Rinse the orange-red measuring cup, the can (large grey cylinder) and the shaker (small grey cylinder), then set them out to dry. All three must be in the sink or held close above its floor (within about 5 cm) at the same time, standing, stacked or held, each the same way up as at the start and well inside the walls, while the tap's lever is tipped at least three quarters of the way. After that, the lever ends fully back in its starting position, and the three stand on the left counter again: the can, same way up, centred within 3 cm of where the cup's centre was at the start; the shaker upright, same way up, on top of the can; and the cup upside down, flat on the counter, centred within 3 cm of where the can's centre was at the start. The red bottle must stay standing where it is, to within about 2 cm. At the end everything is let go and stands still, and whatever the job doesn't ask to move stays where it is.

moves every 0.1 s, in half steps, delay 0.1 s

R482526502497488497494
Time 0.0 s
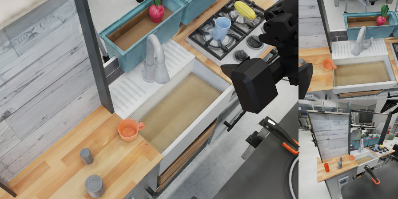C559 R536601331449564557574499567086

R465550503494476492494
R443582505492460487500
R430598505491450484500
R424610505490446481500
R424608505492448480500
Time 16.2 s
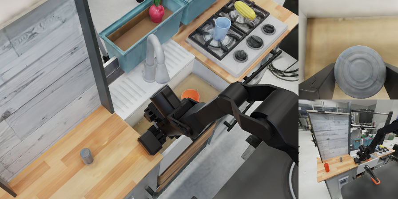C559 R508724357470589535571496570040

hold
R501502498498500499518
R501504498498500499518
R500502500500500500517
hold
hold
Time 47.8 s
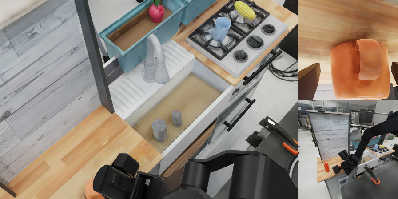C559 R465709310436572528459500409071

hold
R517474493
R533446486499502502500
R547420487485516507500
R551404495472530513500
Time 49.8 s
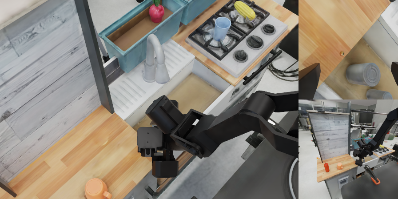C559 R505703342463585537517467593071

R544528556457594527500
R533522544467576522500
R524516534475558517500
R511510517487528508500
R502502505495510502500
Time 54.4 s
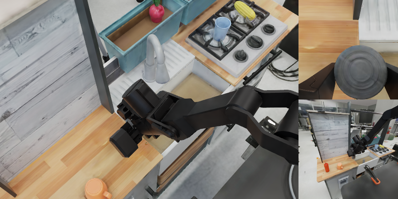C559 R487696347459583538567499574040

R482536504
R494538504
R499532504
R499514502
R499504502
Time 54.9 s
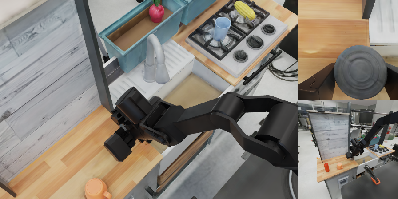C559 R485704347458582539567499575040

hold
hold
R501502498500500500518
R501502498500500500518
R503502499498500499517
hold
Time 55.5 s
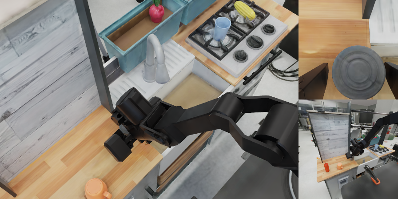C559 R485704347459583539567499574059

hold
hold
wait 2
R514476490
R531452479
R562438469501502498500
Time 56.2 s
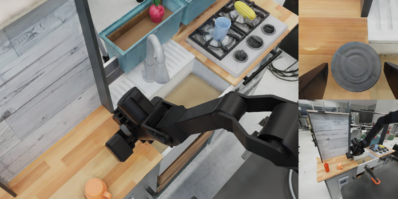C559 R488699345459583539567499574056

R590436462
R613454474498502495500
R621470488496502494500
R622494515494504492500
R616508539495504490500
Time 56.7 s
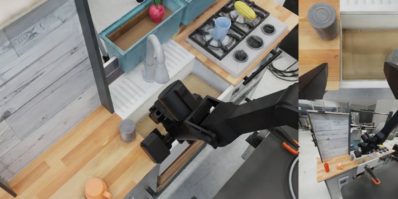C559 R514689341463585538569498572056

R586528556496504492500
R560542559496504494500
R524566566496502494500
R502582573
R490574558499500497500
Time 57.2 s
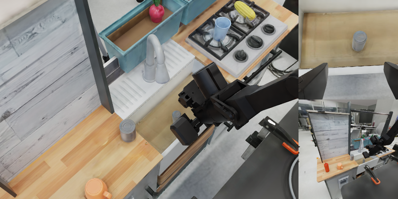C559 R527702357469588535571496570056

R490558545
R494530523
R497510508
hold
hold
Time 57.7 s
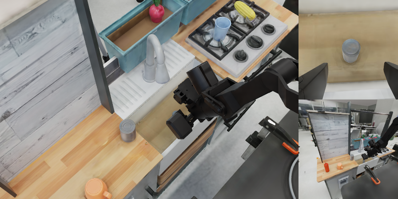C559 R526709362470589535571497570056

hold
R489528507499500497492
R481552517501500498492
R477566522500500500495
R477566524500500500506
R483550519
R489532513
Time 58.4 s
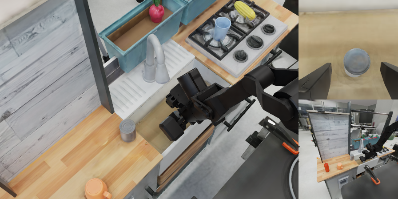C559 R521723367470589535570496571049

R496516505
R499504502
hold
hold
hold
R500500500500502500460
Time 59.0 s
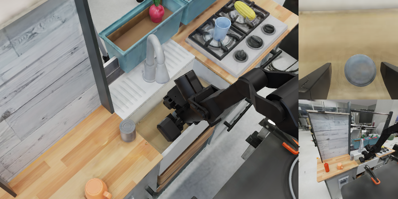C559 R521725367470589534571496571049

R501500498500502500460
R500500500500500500466
R501502498498500499477
R500500500500500500477
R500500500500500500477
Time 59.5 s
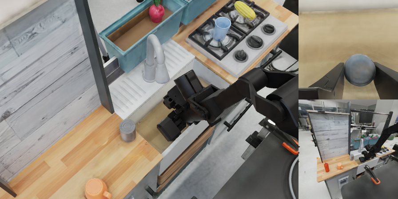C559 R521725367470589535571496570024

R503480497
R506460494
R513438488
R519424483
R519426481
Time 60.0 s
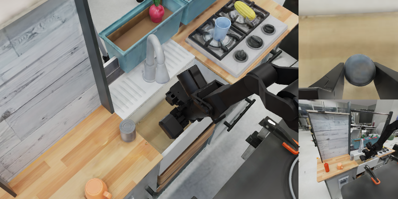C559 R523714365471589535571496570024

R519434481
R513466488
R505490493
hold
hold
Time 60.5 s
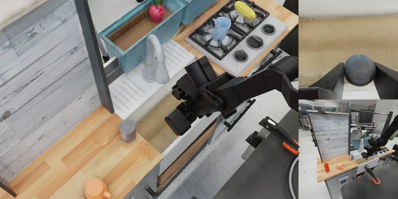C559 R525706363471589535571496570024

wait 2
R470480487501498503490
R442462473502498505490
R416444462506496506490
R406436458506496508490
R401432456506496508490
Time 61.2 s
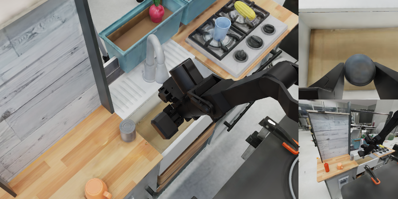C559 R511696357466587537569497572024

R401432456506496508490
R407438457504496508490
R414444461504498508490
R435466475502498505490
R453486483503498503490
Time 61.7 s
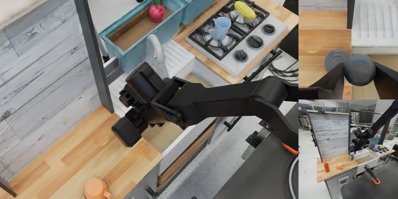C559 R488682347459583538567499574024

R476516496
R489536502
R494538504
R499530504
R497514501
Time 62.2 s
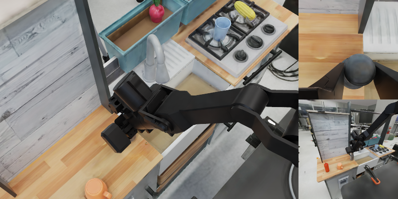C559 R485689347459583539566498575024

R499504502
hold
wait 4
R500500500499502502527
R500502500500502500527
R502500501500500500525
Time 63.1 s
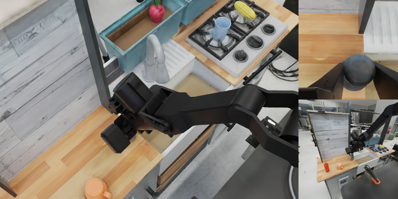C559 R485690347459582539567499574045

hold
hold
hold
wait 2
R510480489
R522458480
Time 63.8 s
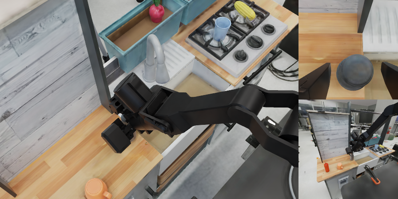C559 R486689346459582539567499574050

R532434471
R535418468
R531428473
R522444480
R512474489
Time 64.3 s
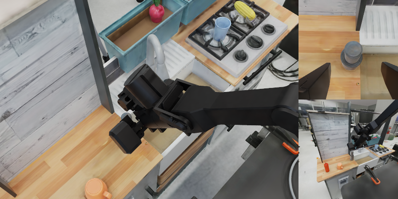C559 R493671340458582539567499575050

R505494498
hold
hold
hold
hold
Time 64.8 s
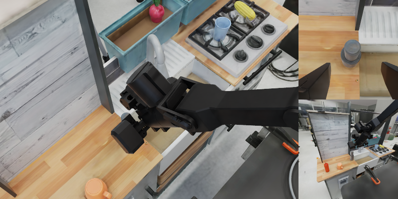C559 R493670340458582539567499574050

hold
hold
hold
hold
hold
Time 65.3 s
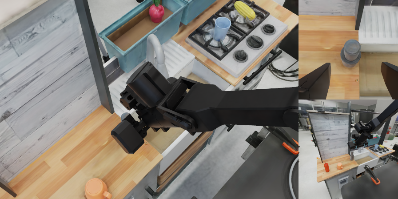C559 R493670340458582539567499574050

hold
hold
hold
hold
hold
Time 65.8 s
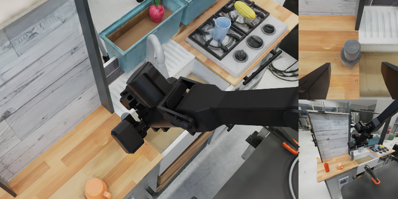C559 R493670340458582539567499574050

done
